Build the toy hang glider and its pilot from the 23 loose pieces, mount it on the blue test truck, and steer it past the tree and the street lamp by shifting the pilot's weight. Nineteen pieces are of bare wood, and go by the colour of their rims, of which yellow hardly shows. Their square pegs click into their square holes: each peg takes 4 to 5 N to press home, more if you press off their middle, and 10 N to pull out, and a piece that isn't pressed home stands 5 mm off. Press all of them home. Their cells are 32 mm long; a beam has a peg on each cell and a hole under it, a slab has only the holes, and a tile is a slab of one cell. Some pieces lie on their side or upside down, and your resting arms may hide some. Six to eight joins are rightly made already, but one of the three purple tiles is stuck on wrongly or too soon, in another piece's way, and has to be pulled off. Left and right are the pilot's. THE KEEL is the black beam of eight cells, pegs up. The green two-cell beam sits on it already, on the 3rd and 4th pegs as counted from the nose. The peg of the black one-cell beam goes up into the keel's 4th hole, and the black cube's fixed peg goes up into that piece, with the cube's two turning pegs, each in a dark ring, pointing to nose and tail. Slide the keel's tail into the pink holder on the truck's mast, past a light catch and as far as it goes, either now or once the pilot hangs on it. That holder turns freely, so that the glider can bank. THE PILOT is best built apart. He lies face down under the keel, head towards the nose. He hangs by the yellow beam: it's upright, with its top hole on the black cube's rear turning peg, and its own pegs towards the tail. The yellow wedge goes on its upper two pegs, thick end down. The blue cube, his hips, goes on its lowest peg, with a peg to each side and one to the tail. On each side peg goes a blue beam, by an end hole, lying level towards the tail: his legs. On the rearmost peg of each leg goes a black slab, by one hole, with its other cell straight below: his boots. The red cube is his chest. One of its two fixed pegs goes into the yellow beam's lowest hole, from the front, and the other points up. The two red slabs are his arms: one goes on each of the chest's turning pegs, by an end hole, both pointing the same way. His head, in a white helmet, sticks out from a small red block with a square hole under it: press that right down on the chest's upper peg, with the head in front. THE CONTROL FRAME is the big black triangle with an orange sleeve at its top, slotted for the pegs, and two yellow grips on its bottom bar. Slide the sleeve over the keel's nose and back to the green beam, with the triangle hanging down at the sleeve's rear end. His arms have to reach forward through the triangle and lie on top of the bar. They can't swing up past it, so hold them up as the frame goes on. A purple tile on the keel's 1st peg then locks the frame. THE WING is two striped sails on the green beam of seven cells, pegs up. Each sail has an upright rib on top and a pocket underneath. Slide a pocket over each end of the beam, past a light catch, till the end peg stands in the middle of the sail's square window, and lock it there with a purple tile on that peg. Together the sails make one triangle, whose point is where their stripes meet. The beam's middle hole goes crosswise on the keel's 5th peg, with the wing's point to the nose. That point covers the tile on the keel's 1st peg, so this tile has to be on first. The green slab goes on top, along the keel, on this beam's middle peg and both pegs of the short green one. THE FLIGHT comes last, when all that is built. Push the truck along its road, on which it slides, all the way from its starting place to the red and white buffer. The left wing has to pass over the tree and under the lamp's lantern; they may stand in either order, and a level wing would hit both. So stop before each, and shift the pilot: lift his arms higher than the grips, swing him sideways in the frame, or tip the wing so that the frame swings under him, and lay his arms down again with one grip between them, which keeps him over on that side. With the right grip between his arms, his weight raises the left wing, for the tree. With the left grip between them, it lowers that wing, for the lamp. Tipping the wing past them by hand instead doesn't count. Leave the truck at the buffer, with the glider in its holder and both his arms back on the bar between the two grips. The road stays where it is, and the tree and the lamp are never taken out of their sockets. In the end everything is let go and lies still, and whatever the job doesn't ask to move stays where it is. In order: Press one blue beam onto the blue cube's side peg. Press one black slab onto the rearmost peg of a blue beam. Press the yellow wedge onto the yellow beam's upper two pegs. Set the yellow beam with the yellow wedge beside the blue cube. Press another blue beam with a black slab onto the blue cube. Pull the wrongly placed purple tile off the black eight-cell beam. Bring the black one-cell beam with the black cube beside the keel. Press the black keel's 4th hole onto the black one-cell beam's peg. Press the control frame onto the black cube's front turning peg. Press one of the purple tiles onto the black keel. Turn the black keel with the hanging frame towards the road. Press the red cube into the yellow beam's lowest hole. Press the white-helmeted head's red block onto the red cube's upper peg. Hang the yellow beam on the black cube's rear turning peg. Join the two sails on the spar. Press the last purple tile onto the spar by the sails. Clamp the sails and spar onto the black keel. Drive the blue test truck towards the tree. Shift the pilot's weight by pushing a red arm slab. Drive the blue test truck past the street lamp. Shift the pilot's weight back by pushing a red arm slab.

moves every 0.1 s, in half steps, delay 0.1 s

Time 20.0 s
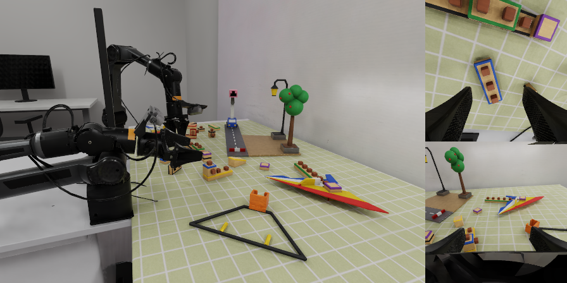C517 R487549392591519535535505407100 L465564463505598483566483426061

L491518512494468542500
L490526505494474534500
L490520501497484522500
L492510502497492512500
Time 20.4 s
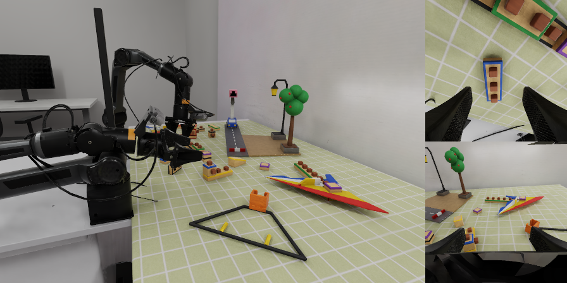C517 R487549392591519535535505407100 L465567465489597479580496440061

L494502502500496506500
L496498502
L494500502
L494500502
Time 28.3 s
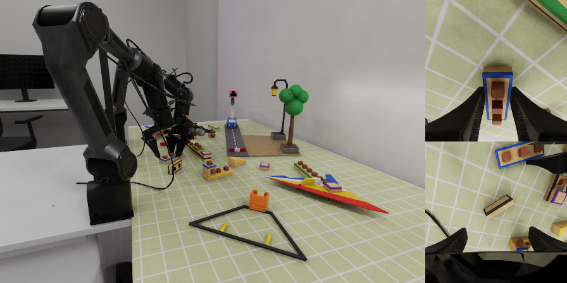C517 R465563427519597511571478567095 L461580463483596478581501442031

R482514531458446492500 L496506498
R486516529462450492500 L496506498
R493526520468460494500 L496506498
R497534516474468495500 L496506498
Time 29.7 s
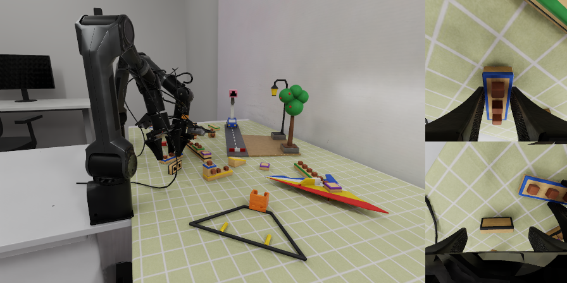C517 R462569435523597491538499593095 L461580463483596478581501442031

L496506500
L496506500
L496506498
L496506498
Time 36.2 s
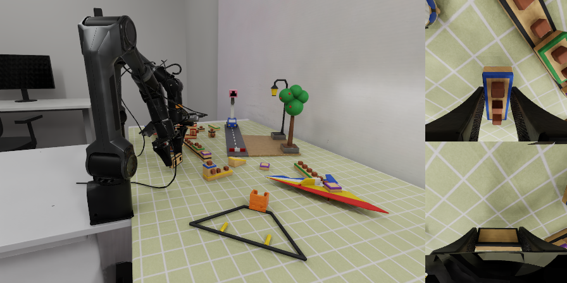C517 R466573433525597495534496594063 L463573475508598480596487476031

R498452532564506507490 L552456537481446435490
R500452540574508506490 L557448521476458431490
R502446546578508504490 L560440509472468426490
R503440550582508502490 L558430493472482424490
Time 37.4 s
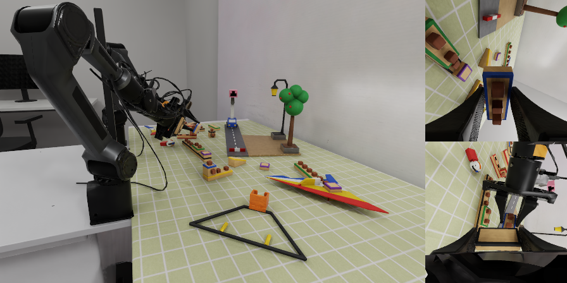C517 R468547453529544585538413532063 L483553469584540464546412510031

R525448527544506492490 L515468489499502482490
R529468516530504496490 L510472499497500490490
R532484506518502499490 L510476501496500492490
R532496500510500501490 L510476501496500494490
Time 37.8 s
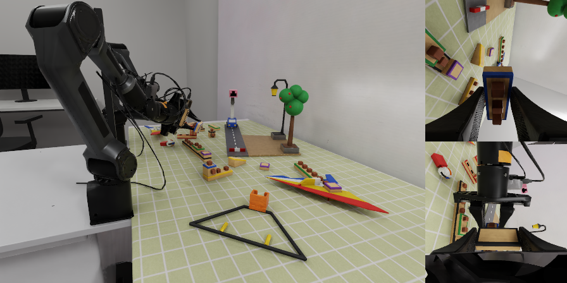C517 R471541457533525591535407512063 L484551466586534463540409507031

R528502499 L508476500496498494490
R518498501 L508476498496498494490
R508494502 L510476501496498494490
R504492502 L510476501496500494490
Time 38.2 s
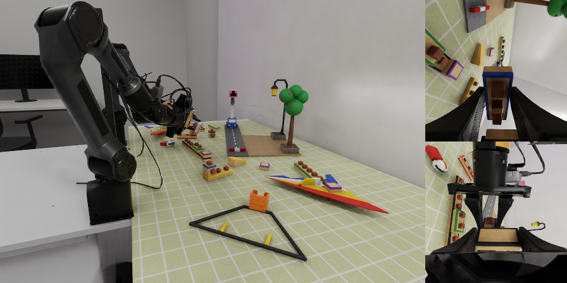C517 R475542457532524592535407511063 L484551466586534463540409507031

R504490502 L508476500496500494490
R504490500 L508476500496500494490
R502490500 L508476498496500494490
R502490502 L508476500496500494490
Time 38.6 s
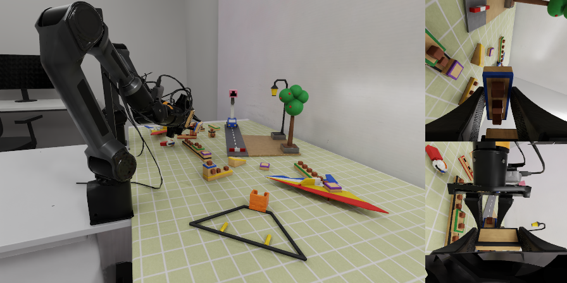C517 R475542457532523592535407511063 L484551466586534463540409507031

R502490502 L508476500496500494490
R502490502 L508476500494500494490
R502490502 L508476498494500494490
R502490502 L508476500496498494490
R502492502 L510476501496498494490
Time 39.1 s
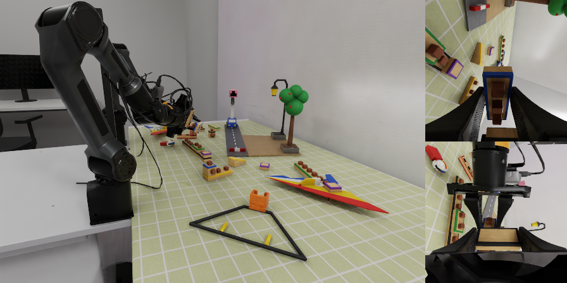C517 R475542457532523592535407511063 L484551466586534462540409508031

R502492502 L510476501496498494490
R502492502 L510476503496498494490
R502492500 L510476503496498494490
R502492502 L510476501496500494490
R502494502 L510476501496500494490
R502492500 L510476501496500494490
R502492500 L508476500496498494490
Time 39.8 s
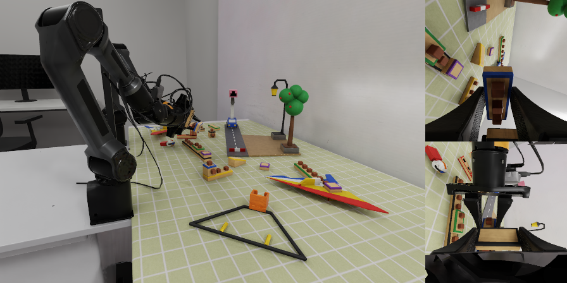C517 R475542457532523592535407511063 L484551466586534462540409508031

R502494502 L508476500496498494490
R502494500 L510476501496498494490
R502494500 L510476501496500494490
R502494502 L510476501496500494490
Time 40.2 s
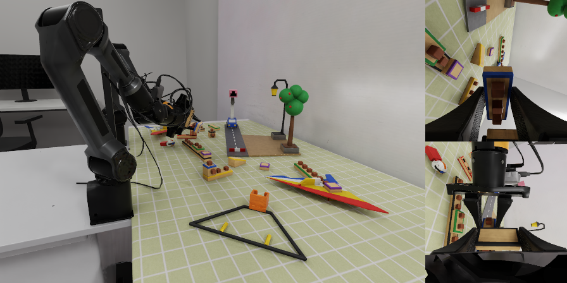C517 R475541457532523592535407511063 L484551466586534462540409508031

R502494502 L510476501496500494490
R502494500 L508476500496500494490
R502494500 L510474501496500492490
R502494500 L510474501496500492490
R502494502 L510472501496498492490
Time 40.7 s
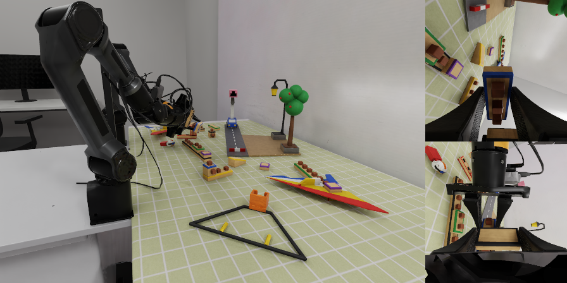C517 R475541457532523592535407511063 L484551466586534462540409507031

R502494500 L510472501494498492490
R502494500 L512472501496498492490
R502496500 L512472503496498492490
R502496500 L512472503496498492490
R502496500 L512472503494498492490
R502496500 L512472503494498492490
R502496500 L510472501494500492490
R502496500 L510474501494500492490
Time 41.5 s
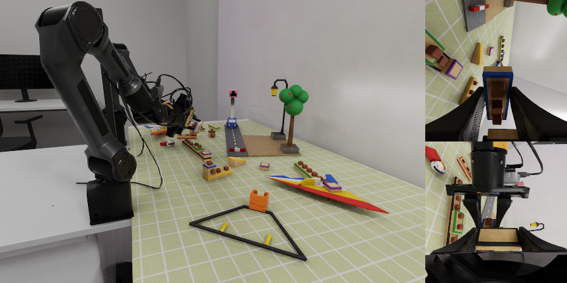C517 R475541457532522592535407510063 L484551466586534462539408507031

L510474501496500494490
L510474503496498494490
L510476503496498494490
L510476503496498494490
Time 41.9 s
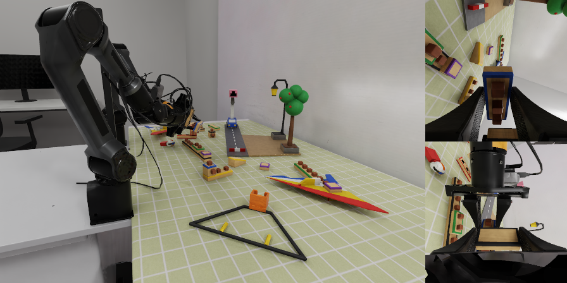C517 R475541457532522592536407510063 L484551466586534462539408508031

L510474503496498494490
L510474503496498494490
L510476503496498494490
L510476503496498494490
L510476503496498494490
L510476503496498494490
L510474503496498494490
L508478500496500494490
L506482502
L506484502
L504484502
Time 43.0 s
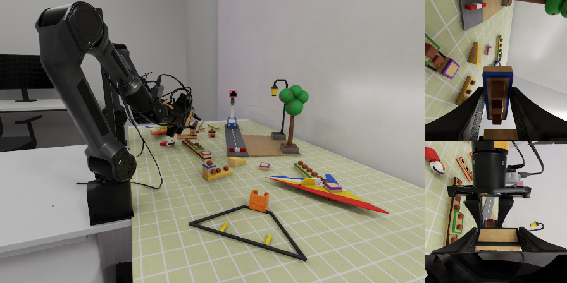C517 R475541457532522592536407510063 L484550466586533462539408508031

L504484502
L504484500
L504484500
L504484500
L504484500
L504484500
L504484500
L504484500
L502488500
L502492500
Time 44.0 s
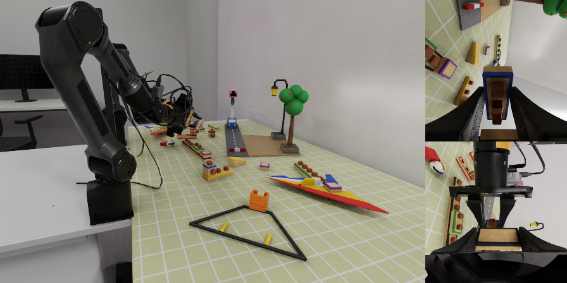C517 R476541457532522592536407510063 L485549466587532462538408509031

L500494500
L500496500
L500496502
R506498500 L500496502
R510496499498500498490
R512492499
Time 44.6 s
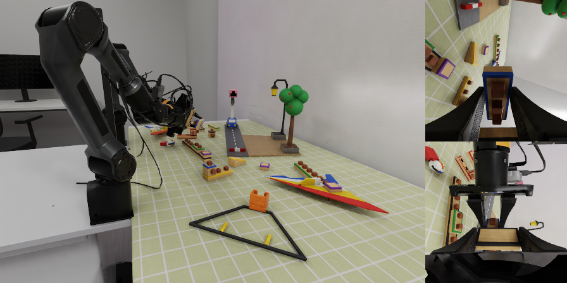C517 R476541456533522592536407509063 L485548466587531461537408509031

R510494501
R508498500494498498490
R504502502494498498490
hold
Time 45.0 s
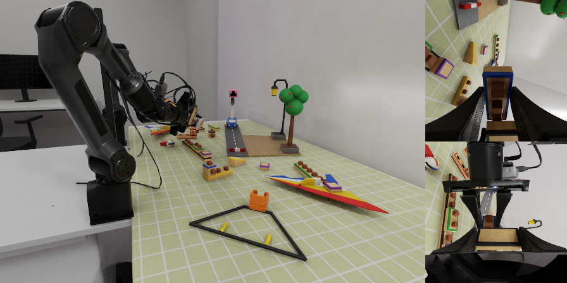C517 R479539456533522592536407509063 L485548466587531461537407510031

R498504500
R498504500
R498504500
R498504500
R498504500
R498504500
R498504500
R498504500
R498504500
R498504500
R498504502
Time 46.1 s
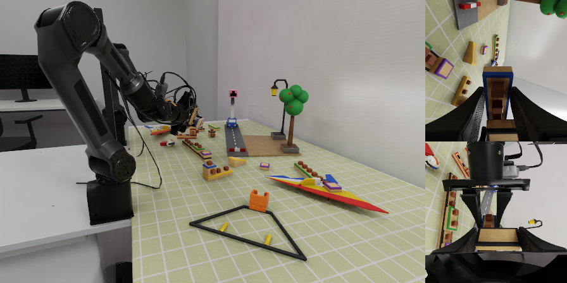C517 R479539456533522592536407509063 L485548466587530461537407510031

R498502502
hold
hold
hold
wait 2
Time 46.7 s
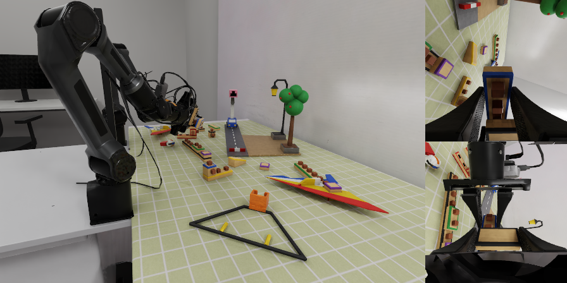C517 R479540456533523592535407510063 L485548466587530461537407510031

hold
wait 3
R500498502500498496490
R502498502
R504500502
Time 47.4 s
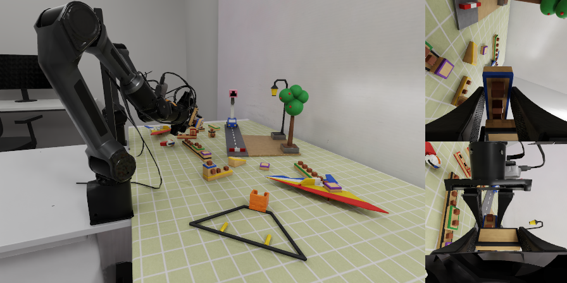C517 R479540457533523592535407511063 L485548466587531461537407510031

R508500500
R510502501
R508504500
R508504500
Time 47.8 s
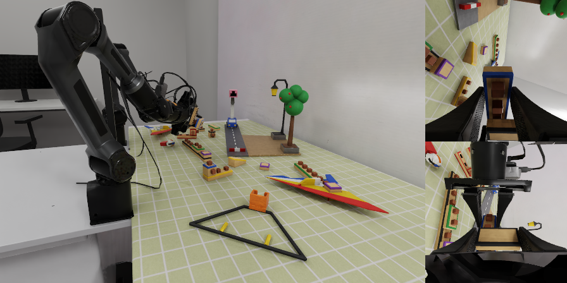C517 R479539457532523592532406512063 L485548466587531461537407510031

R508504500
R508504500
R508504500
R508504498
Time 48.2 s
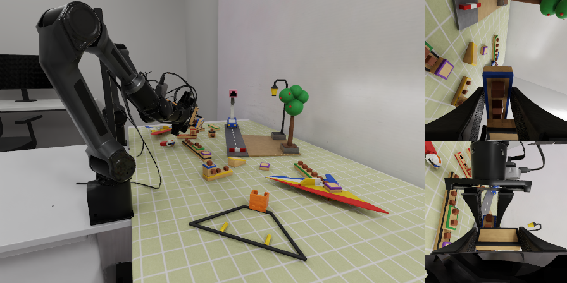C517 R479539457531522592532406512063 L485548466587531462537407510031

R508504498
R506504498
R506506498
R506506498
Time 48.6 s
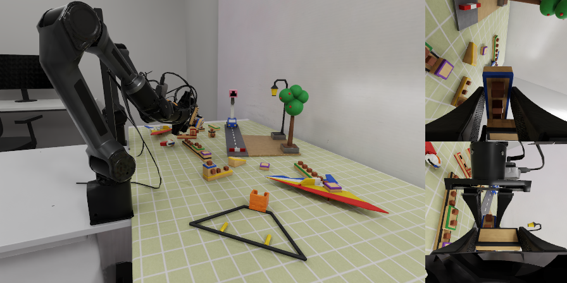C517 R479539457531522592532406511063 L485548466587530462537407510031

R506504498
R506504498
R506506498
R506504498
R506504498
R506504498
R506506498
R506506498
R506504498
R506504498
R506504498
R506504498
R506504498
R506504498
R506504498
R504504498
R504504498
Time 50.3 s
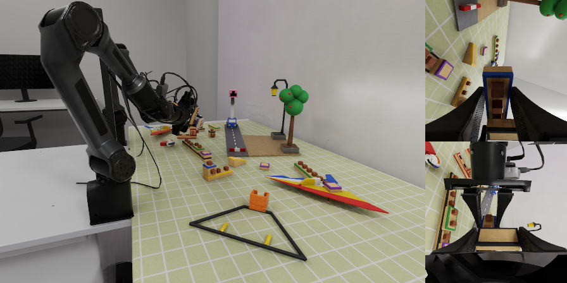C517 R479539457531522593533406511063 L485548467587530462537407510031

R498502498
R492500498
R490500497
R486498499
R480496499
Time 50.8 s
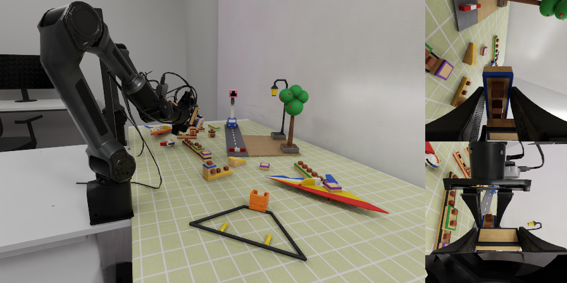C517 R479539457533522592533406511063 L485548467587530462537407510031

R482496499
R482494499
R482496499
R484496499
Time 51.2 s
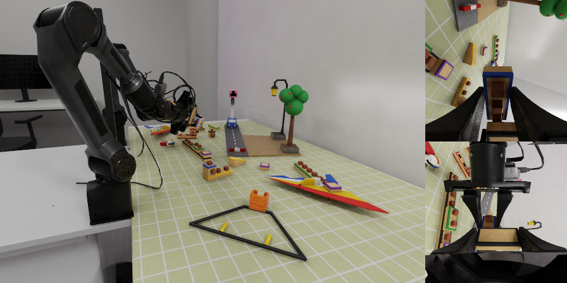C517 R478539457533523591533406511063 L485548467587530462537407510031

R486498499
R488498499
R488498499
R488498497
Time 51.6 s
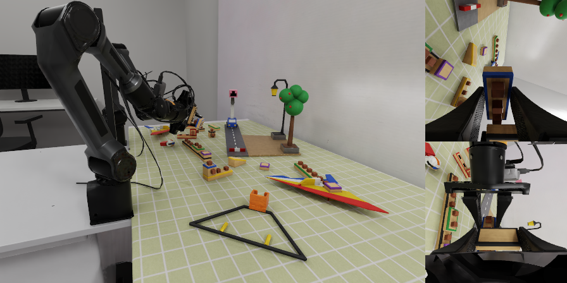C517 R478539457534523591533406511063 L485548467587530462537407510031

R488498497
R488498499
R490500499
R490500499
R490500497
R488500499
R488500499
R488500499
R490500499
R490500499
R490500497
R488500499
R488500499
R488500499
R488500499
R490500499
R490500499
R490500497
R488500499
R488500499
R488500499
R490500499
R490500499
R488500499
R488500499
R490500499
R490500497
R490500499
R488500499
R488500499
R488500499
R488500499
R488500499
R490500499
R490500499
R490500497
R488500499
R488500499
R488500499
R488500499
R488500499
R490500499
R490500499
R490500499
R488500499
R488500499
R490500497
R492500498
R492500498
R490500497
R490500497
R490500497
R492500498
R492502498
R492500498
R490502499
R490502499
R492500498
R492500498
R492502498
R490502499
R490502499
R496504498
R502506498
R504510500502496502490
R504510502
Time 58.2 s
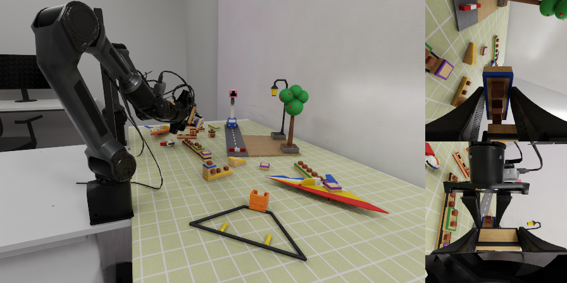C517 R478539457534522591533406511063 L485548467587530462537407510031

R498506502
R494502502
R492502500
R492502500
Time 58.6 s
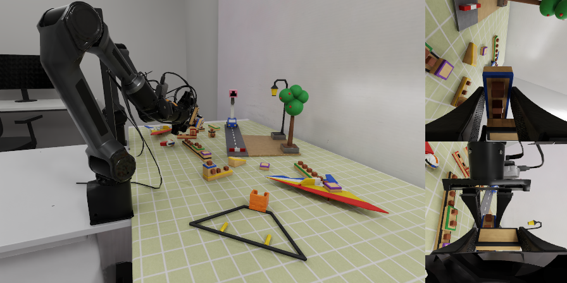C517 R479539457533522592534406510063 L485548467587530462537407510031

R492502502
R492502502
R492502502
R492502502
R492502502
R492502502
R492502502
R492502502
R492502500
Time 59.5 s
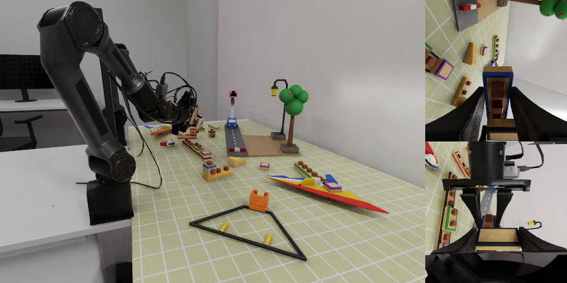C517 R479539457533522592534406510063 L485548467587530462537407510031

R492502500
R492504500
R494502500
R492502500
R494502500
R494502500
